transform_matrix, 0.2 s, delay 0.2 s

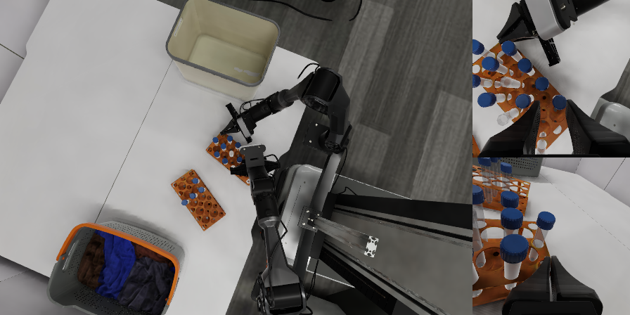R 384 -178 71, 62 67 -40, 78 -55 28, 0. L 245 -113 137, 24 -40 -88, -86 -50 0, 31. Camera 270 8 1033, 3 -12 -99, -92 -39 1
right matrix: 0.029 0.783 0.621 0.384 0.491 -0.553 0.674 -0.178 0.871 0.285 -0.401 0.071; gripper: 0.000
left matrix: 0.446 -0.863 0.236 0.245 -0.763 -0.505 -0.403 -0.113 0.467 -0.001 -0.884 0.137; gripper: 0.031

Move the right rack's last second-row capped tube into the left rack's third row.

right matrix: 0.059 0.789 0.611 0.379 0.504 -0.552 0.664 -0.180 0.862 0.268 -0.430 0.061
left matrix: 0.422 -0.874 0.240 0.240 -0.767 -0.486 -0.419 -0.123 0.483 -0.008 -0.876 0.134; gripper: 0.030
